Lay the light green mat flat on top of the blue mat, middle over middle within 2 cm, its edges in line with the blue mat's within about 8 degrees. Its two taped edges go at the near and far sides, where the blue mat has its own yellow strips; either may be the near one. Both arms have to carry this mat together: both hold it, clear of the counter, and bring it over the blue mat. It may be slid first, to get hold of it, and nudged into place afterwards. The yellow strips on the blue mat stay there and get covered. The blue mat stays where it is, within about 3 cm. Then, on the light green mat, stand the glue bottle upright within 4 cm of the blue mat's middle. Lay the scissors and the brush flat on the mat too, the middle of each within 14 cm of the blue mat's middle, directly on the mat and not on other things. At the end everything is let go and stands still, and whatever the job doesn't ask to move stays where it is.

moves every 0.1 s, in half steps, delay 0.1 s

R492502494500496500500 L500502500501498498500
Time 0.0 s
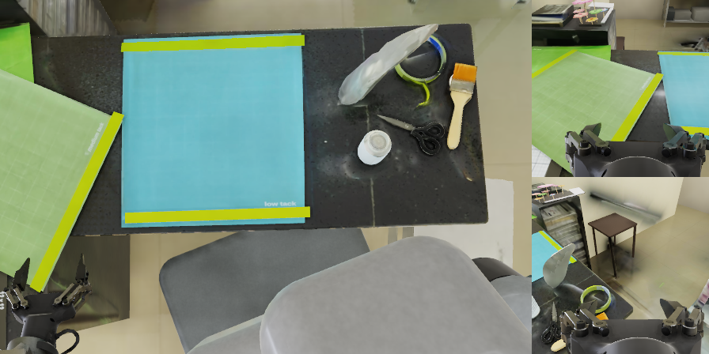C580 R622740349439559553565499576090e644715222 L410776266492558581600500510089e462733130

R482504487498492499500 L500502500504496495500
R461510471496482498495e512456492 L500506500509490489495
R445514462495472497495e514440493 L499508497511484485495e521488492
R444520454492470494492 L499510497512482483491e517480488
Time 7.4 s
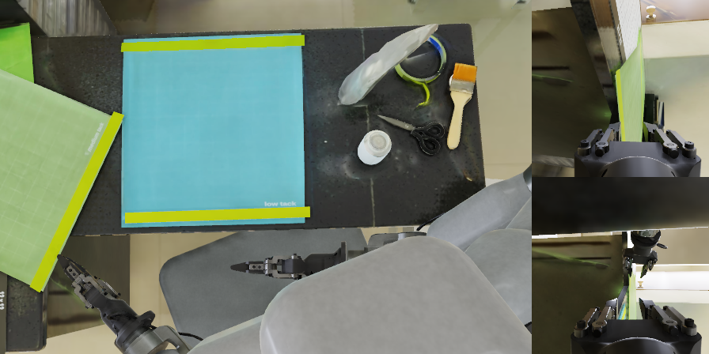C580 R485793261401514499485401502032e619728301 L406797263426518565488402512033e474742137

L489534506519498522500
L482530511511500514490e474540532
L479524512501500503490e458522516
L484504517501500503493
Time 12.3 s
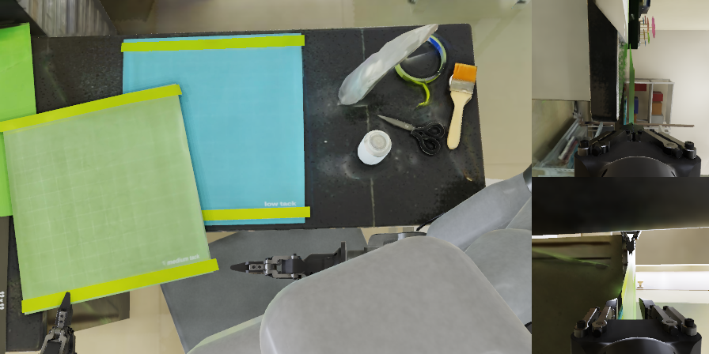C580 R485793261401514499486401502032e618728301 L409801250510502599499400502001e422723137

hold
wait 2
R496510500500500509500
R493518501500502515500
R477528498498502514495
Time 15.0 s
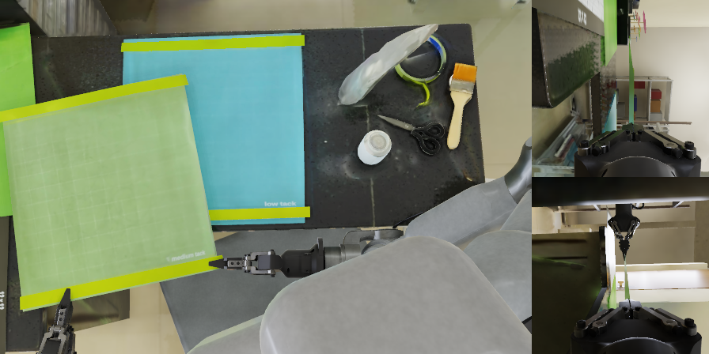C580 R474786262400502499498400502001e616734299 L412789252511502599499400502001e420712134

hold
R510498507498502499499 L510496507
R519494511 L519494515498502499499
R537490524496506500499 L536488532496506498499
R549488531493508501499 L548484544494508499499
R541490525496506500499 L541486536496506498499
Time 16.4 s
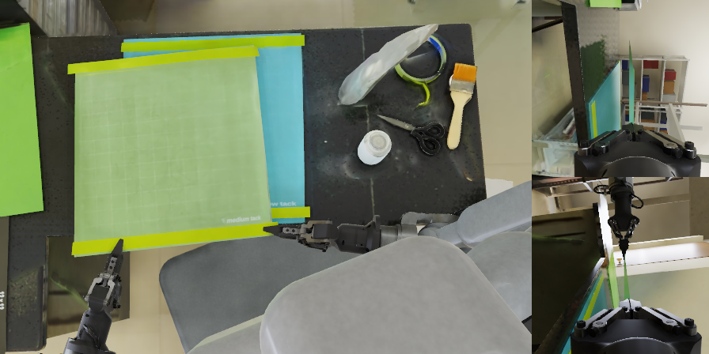C580 R500783279401502511499401511001e631717293 L438786275523511597500401512001e418719138

R551506528498508499499 L550502545498506499499
R549508527497506501499 L547504541498506499499
R551510528497506501499 L551508543498506499499
R538508522 L538506533e518542513
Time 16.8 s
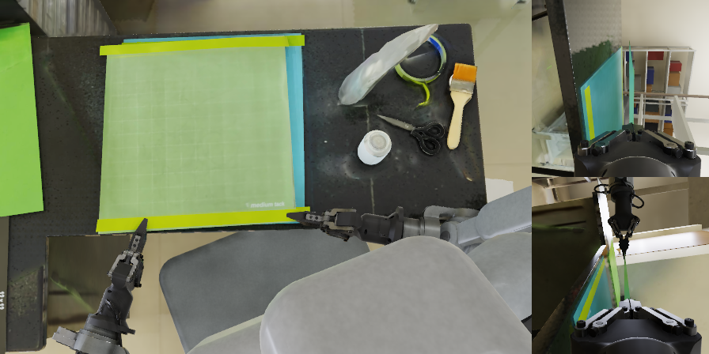C580 R509785284401503516499401513001e634713291 L446787283527513596501401513001e419725141

R523506513 L521504521501504498499e516528508
R510504502500502500515 L509502509
R504500500500502500515 L503500503
R501500498498500499512
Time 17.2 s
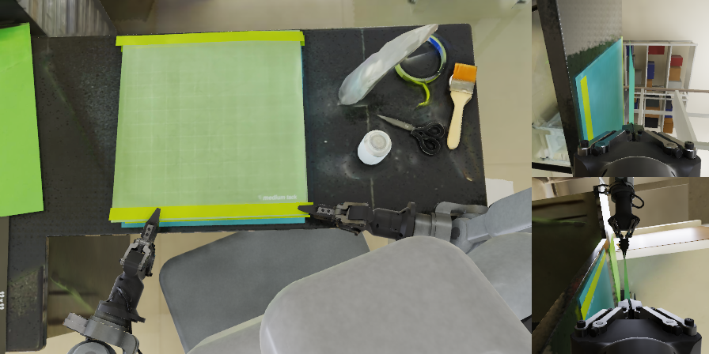C580 R513786287402503517500401513012e635711290 L451788287529513595501401513001e420730143

hold
hold
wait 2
R522500495
R544500491
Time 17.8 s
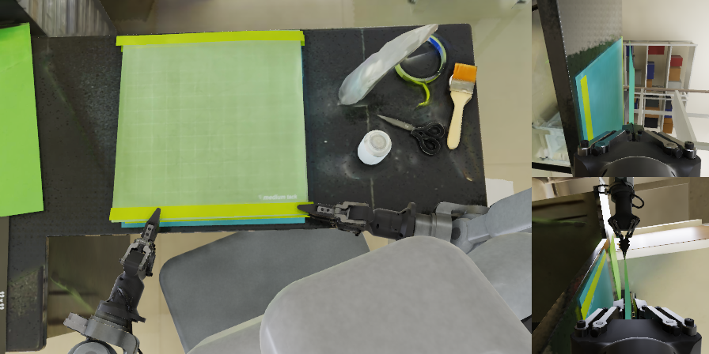C580 R514785287402503517500401513015e635711290 L451788287529513595500401513001e421731143

R556502488 L500504500
R553500489 L500508500
R536500494 L500506500
R521498497 L500514500504500502499
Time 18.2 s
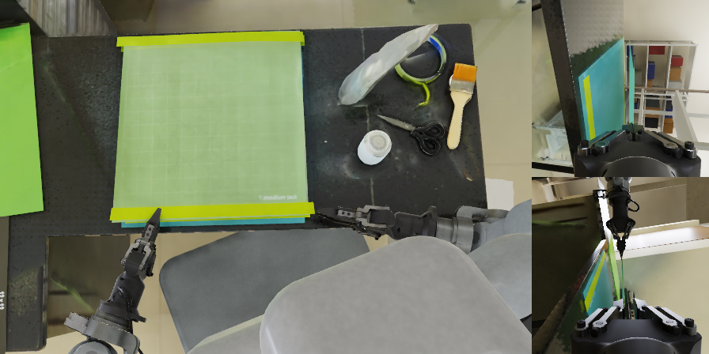C580 R523785285402503517500401514015e638706288 L451789287529513595500401513001e421732143

R513492495 L500524500506500501499
R513492495 L498530499
R511492496 L498526499503498499499
R509494495 L498518499
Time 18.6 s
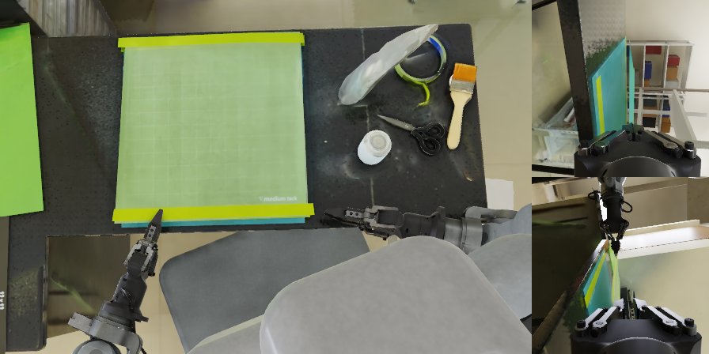C580 R525783285402503517499401513015e639704287 L451793287529510595501401510001e423735144

R506494496 L498516499502500501499
R503494497 L498510499
R502494496 L500510500
R502494496 L500510500503500499499
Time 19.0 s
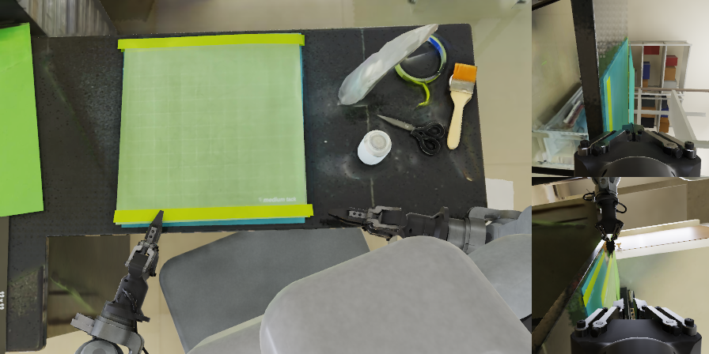C580 R526782284402503518499401514015e639703286 L451796287529509595501400509001e424737145

R503494497 L500510500
R503496497 L498510499
hold
hold
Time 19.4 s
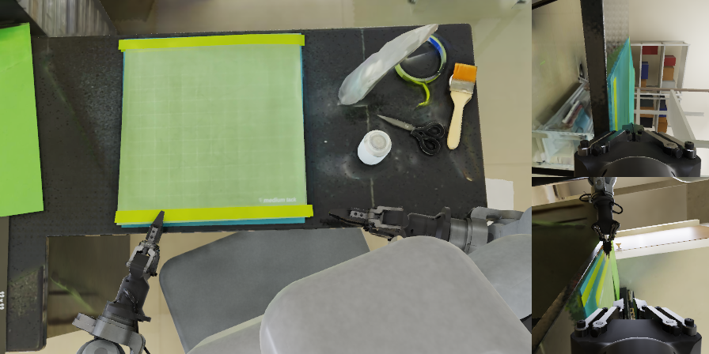C580 R527782284402503518499401514015e640702286 L451798287529508596501400508001e425739146

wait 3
R503498503496502500500 L500500500502500501514
R506496507491504500500 L500500500502500501507
R515492516481508498513 L500498500495500502511
R523490522473510496513 L500498500489500506506
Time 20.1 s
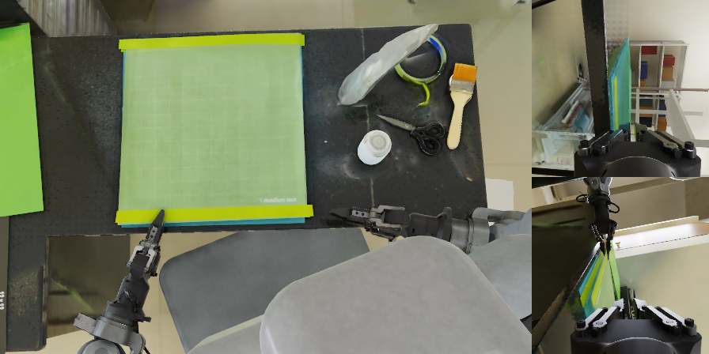C580 R528781285402504519500402521019e641699285 L451799287529509595501400510009e424737145

R530488527469512495520 L498496499478500510506
R531486529468512494513 L500496500471500511500
R531484529468512494518 L503490499470502513500
R531484532468512494513 L504492500468502512500
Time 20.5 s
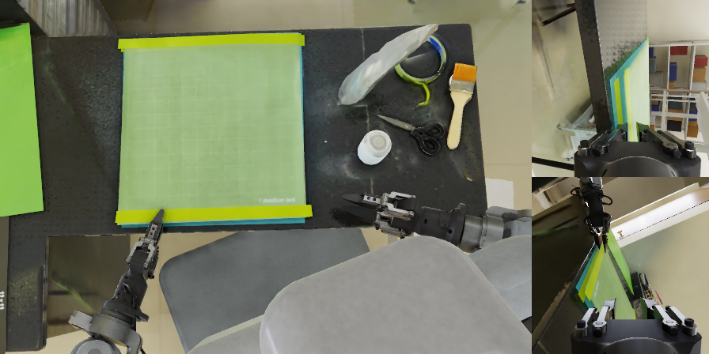C580 R533779289404512524499409542039e643690280 L450800286527528592508404527014e420732144

R531482532468512494519 L503490497471502511500
R531482532470514493513 L503488495475502511500
R531482532470514493518 L498490481486502507500e492472490
R531482532468512494512 L494490471e502470481
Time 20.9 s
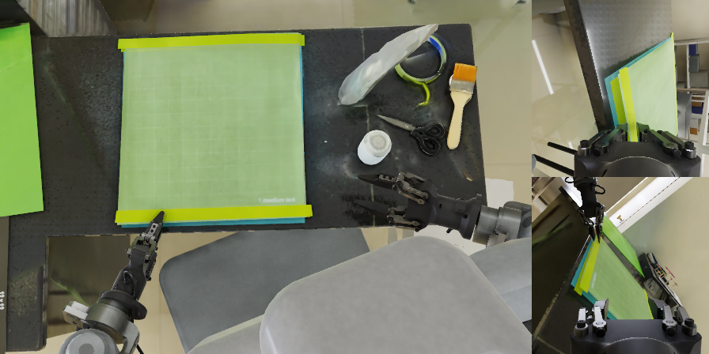C580 R539776295407524528501425567063e645676272 L450799284525549584515413547014e415724143

R531488532468512494513 L489500462
R531492532469512495507 L487500461
R531500529469512495500 L471492462504500500500
R531506529468512494500 L456484467507500499500
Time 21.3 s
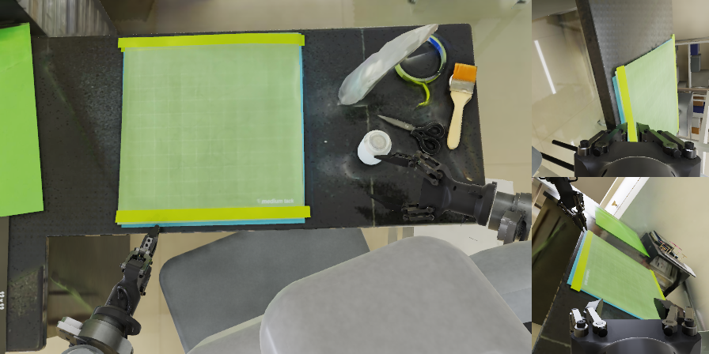C580 R545775301410533529505442581075e645667267 L448798278525548584515412546014e415718139

R530508527468512494500 L441484466507500499500
R530508527468512494500 L437480469510500498500
R529508524469510495500 L436482471510500498500
R525506522474508495500 L444486474507500499500
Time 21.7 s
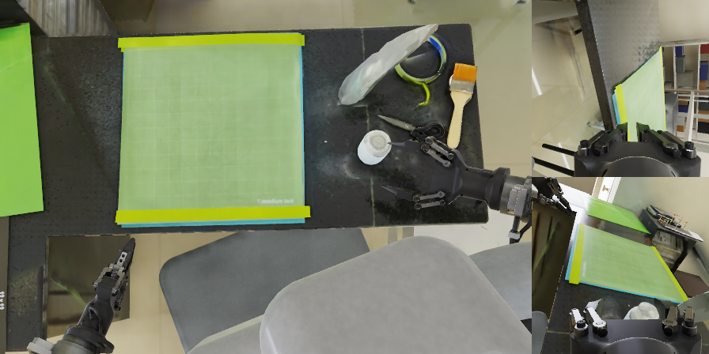C580 R550777306414543527511464593075e644660265 L437793272526541587513409539014e415710136

R520506518480506495500e500490487 L456490482506500501500e511490490
R520508518479508497500e501494483 L466492487505500498500e510496493
R524506524478510496500 L473494487505498498500
R520506523482506496500 L478496490
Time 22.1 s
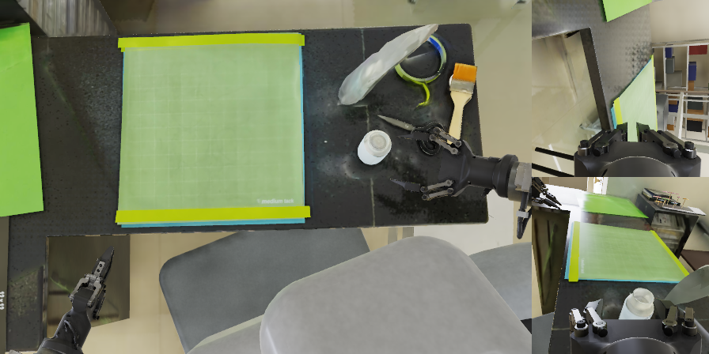C580 R555779310417551523517483597075e643657263 L429790268527536590511407534014e417707135

R516504518484504497500 L488500492
R514506513486504498500e505504485 L495500497
R512504512488504497500e507506479 Le489490506
R511502514492506498500 Le486488507
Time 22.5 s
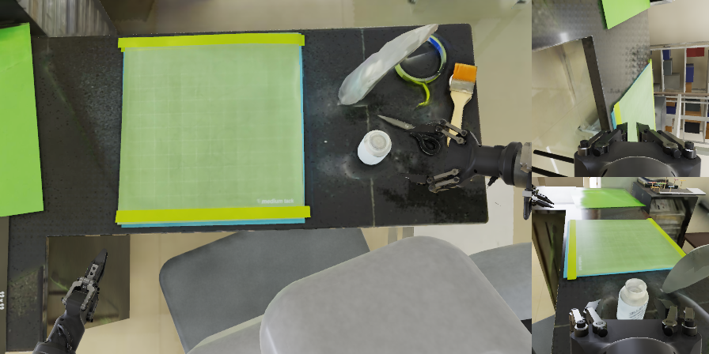C580 R558780312419555520520494598075e643656262 L427790268526535590511406533014e417706134

R510502511492504498500
R507502508495502497500
R507502510495502497500e507508485
R507502508492502498500e508510484
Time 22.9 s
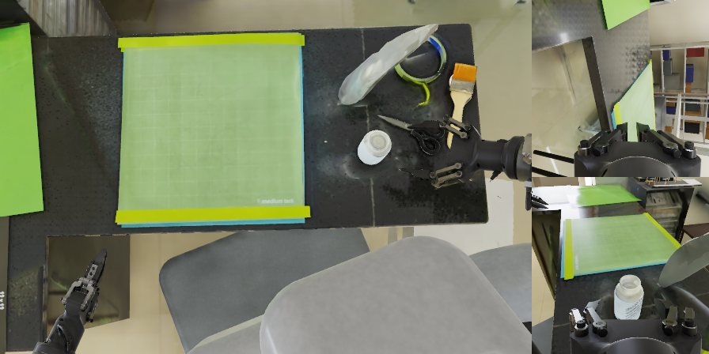C580 R559780313420556519522498598075e643657261 L427790267526535590511407534014e416705135

R507500510496502500500
R504500506
hold
hold
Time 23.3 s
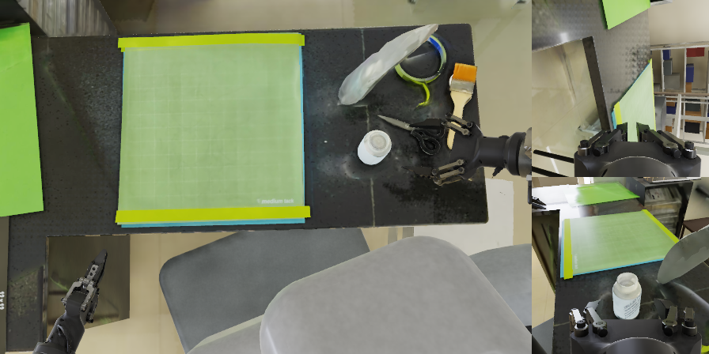C580 R560780314420557518523501597075e644658259 L427790267527536590511407534014e415705135

hold
R490512502
R482524505
R464540507
R455550508
R464532501
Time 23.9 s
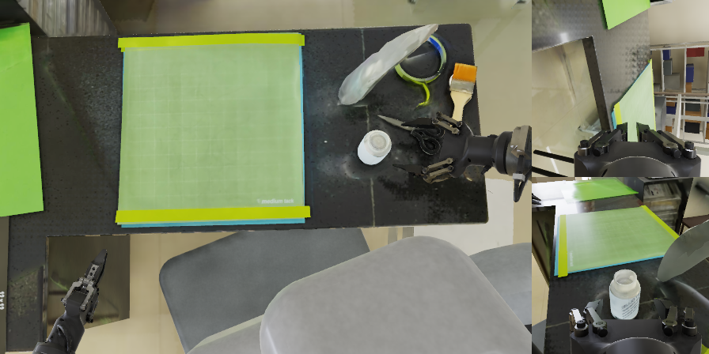C580 R556786316420558519523500597075e645663263 L427790267527536590511407534014e415705135

R467524500
R468528507
R472518505
R481510502
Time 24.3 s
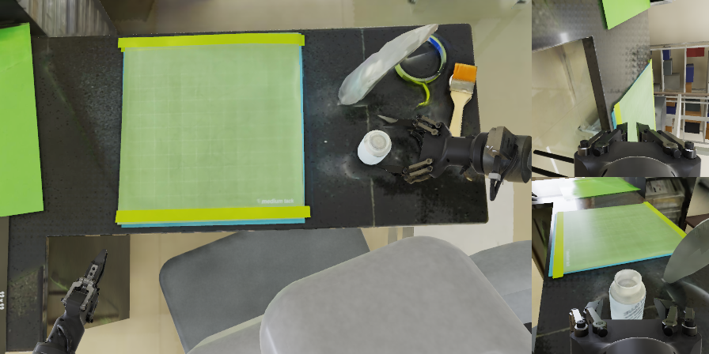C580 R550792317420557518523501597075e646670268 L427790267527536590511407534014e415705135

R487508505
R490504502500500500461
R495502502500500500461
R499500502500500500472
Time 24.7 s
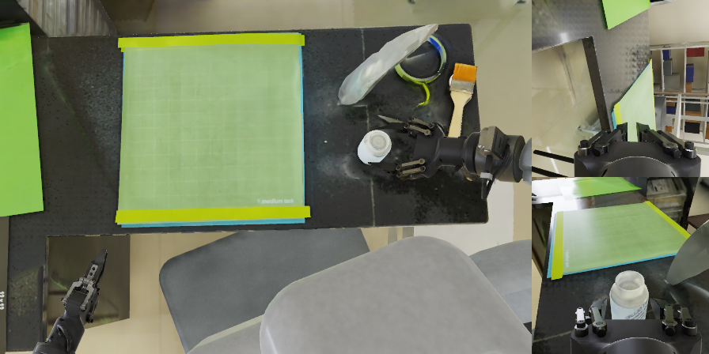C580 R548793317420557518523501597051e646672269 L427790267527536590511407534014e415705135

R499500502502500501486
R499500502502500501486
R497500501500500500486
R498488499
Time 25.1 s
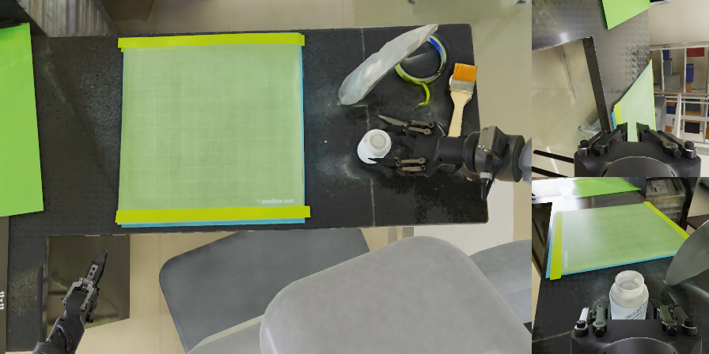C580 R548793317420557518523501597051e646672269 L427790267527536590511407534014e415705135

R498476499
R500460504
R500454504e504474462
R500468504e504486471
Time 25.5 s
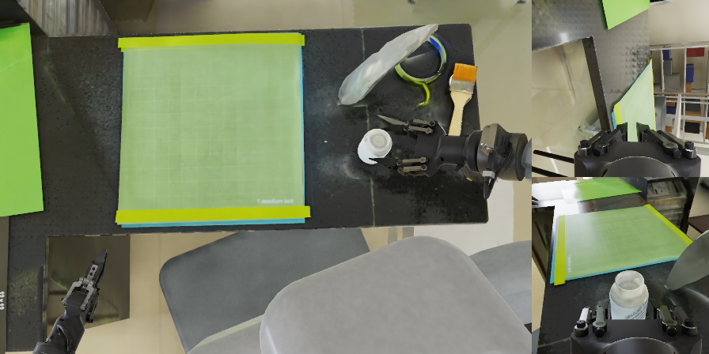C580 R547787317420558517522502597051e646669267 L427790267527536590511407534014e415705135

R500486504
hold
hold
hold
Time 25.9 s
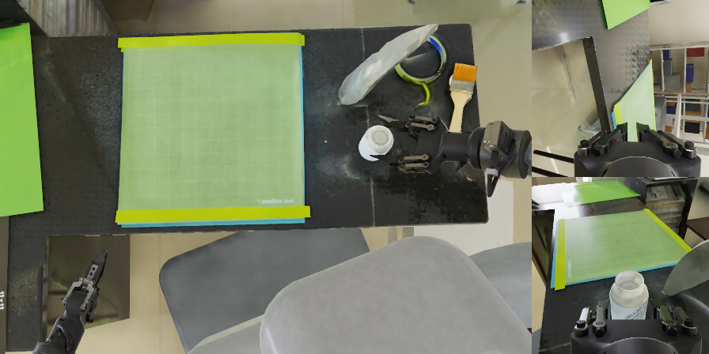C580 R547786317420557518523501597051e646669264 L427790267527536590511407534014e415705135

R484500501
R467500505
R441496508501502503490
R426496512
R419494509
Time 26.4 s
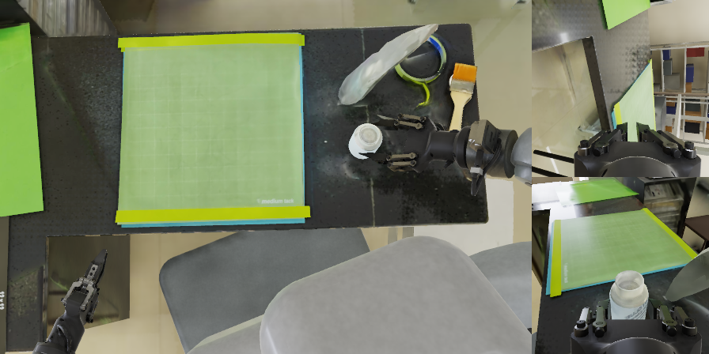C580 R539787318421558520525501597051e646673267 L427790267527536590511407534014e415705135

R416494510501500503490
R416494510
R415492507500502504490
R438492507
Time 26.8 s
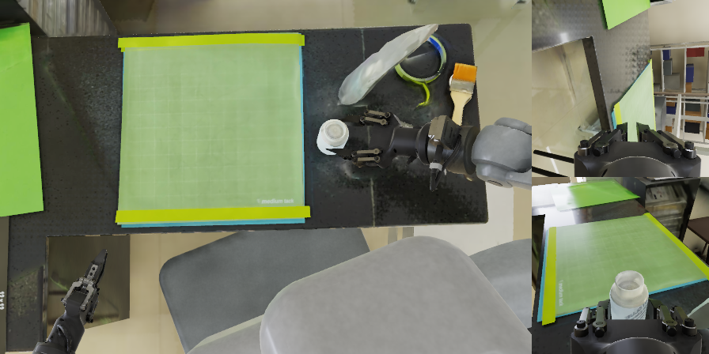C580 R525787321422558521527501596051e646682274 L427790267527536590511407534014e415705135

R437492504
R431496510
R416492510503500503490
R436492506
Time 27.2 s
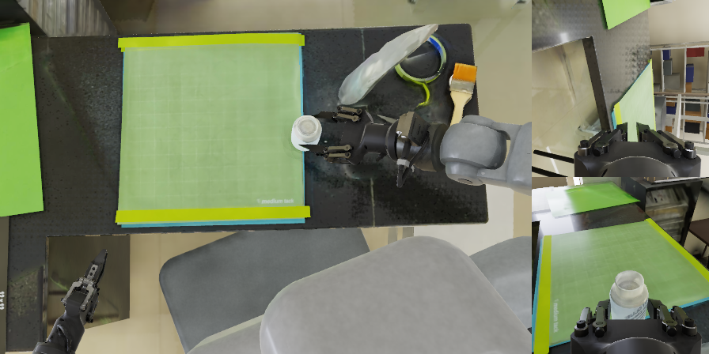C580 R513787323422558522528501596051e643691281 L427790267527536590511407534014e415705135

R435492503500500504490
R430496509
R416494510501500503490
R437492508
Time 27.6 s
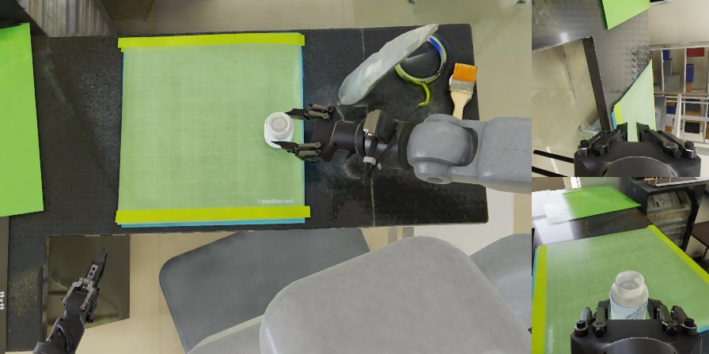C580 R502787324422558523529501596051e639699287 L427790267527536590511407534014e415705135

R438492507501500503490
R431496512
R416492510501502503490
R438490507
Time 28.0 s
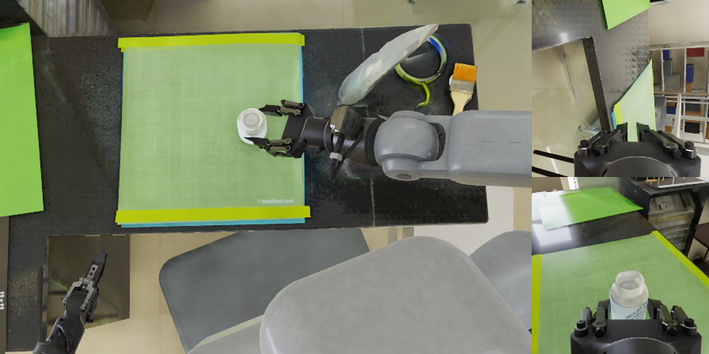C580 R490788325422558524530501595051e632709295 L427790267527536590511407534014e415705135

R438498505e455532541
R432508513501502503490e444538545
R435506508
R451512502
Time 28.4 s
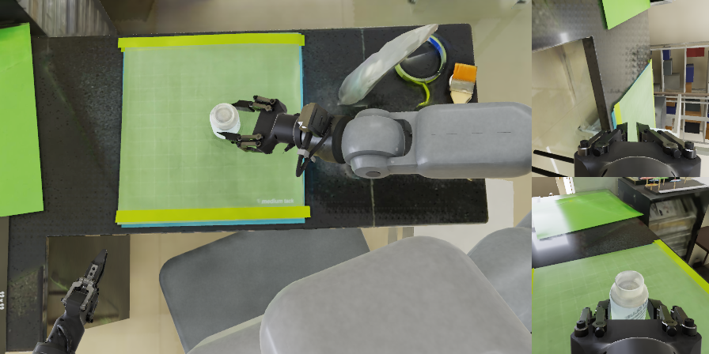C580 R478788327422557525531501595051e623716303 L427790267527536590511407534014e415705135

R465524504
R479522503
R489514499
R496504500500500500522
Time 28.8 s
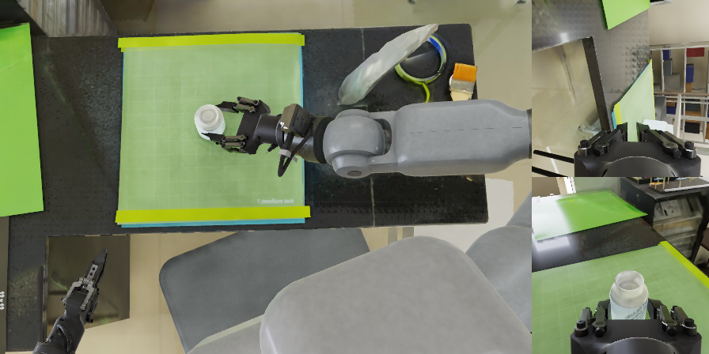C580 R472792328422557525531502595051e618721306 L427790267527536590511407534014e415705135

R497502501500502500522
R511490496500502500517
R525478489
R548460487
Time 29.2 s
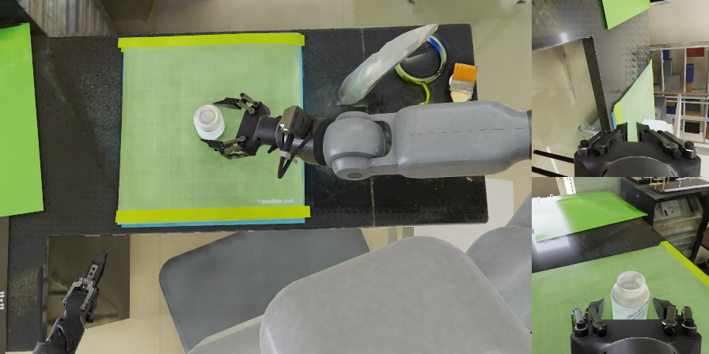C580 R473791327422557525531502595071e619720305 L427790267527536590511407534014e415705135

R563448487
R557456491
R546468497
R524482500
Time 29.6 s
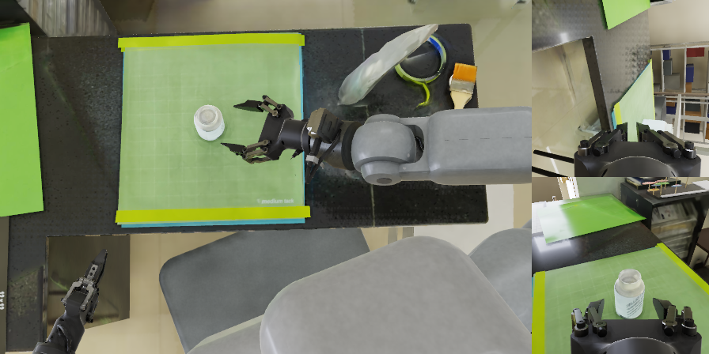C580 R483783323422557525531502595071e628712300 L427790267527536590511407534014e415705135

R509492504
R500498504
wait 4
R516500494501498498500
R530498487501498494500
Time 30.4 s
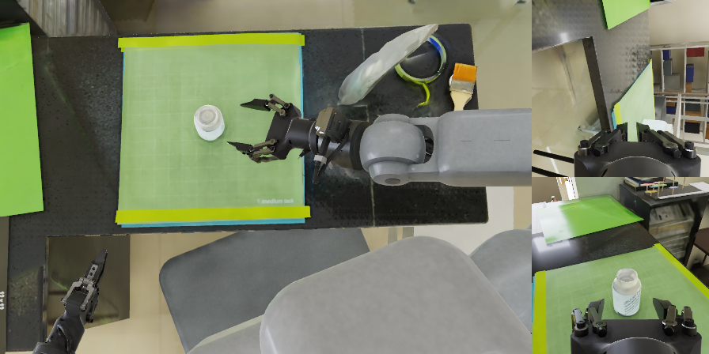C580 R486781323422557525531502595071e632708296 L427790267527536590511407534014e415705135

R552496482498498490500
R566496475499496488500
R571496480499498488500
R572498478497498488507
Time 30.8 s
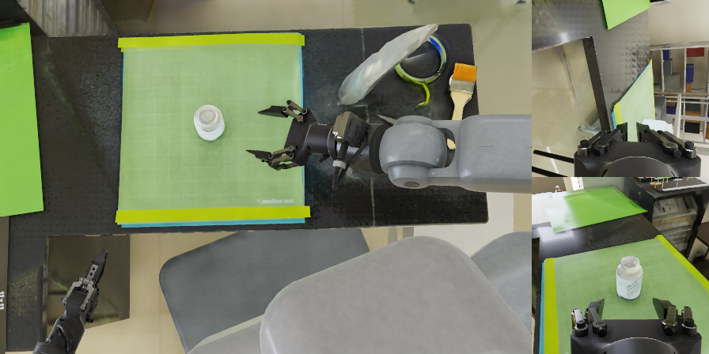C580 R497779319425562522529501596071e637700290 L427790267527536590511407534014e415705135

R574498477498498486507
R578496479500498487505
R552498487500498491500
R557502495501498489500
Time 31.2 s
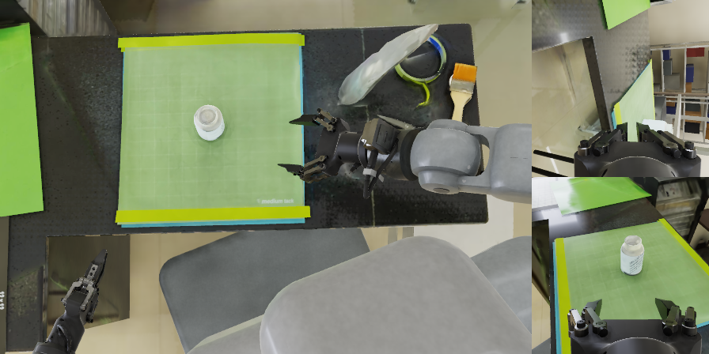C580 R508779314429568519526500596077e643691281 L427790267527536590511407534014e415705135

R569504494499496488500
R580504499498498486500
R553502505501500489500
R552504511500500491500
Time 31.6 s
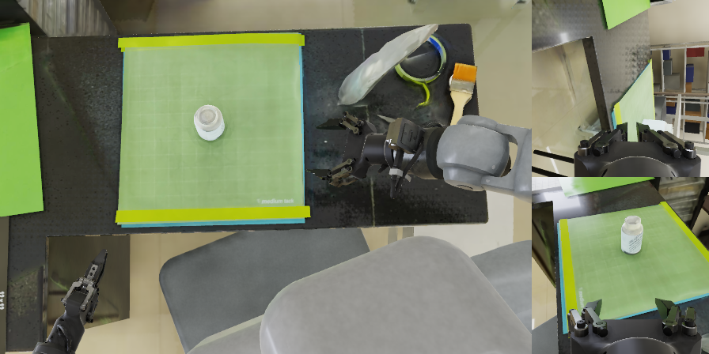C580 R521779313435574516524500597078e647682271 L427790267527536590511407534014e415705135

R564508510499496488500
R580512522500498485500
R557508515501500489500
R555510514500500491500
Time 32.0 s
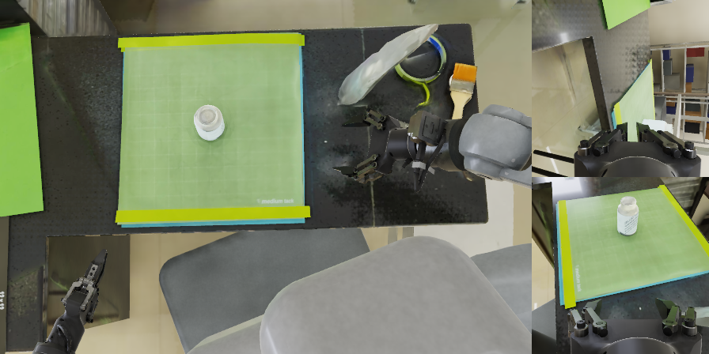C580 R533780315439578514521500598078e648676264 L427790267527536590511407534014e415705135

R566512510499498488500
R580514517498498486500
R556508512500498491500
R557508515501500489500
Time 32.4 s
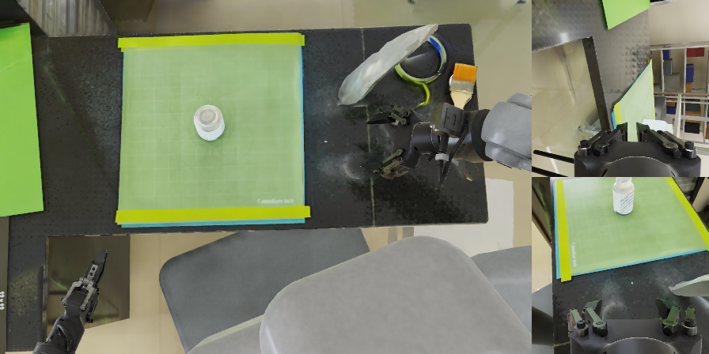C580 R544782317444582511519500598078e648672259 L427790267527536590511407534014e415705135

R567512511497498488500
R578512516498498486500
R556508512501498489500
R554508512500498491500e501496483
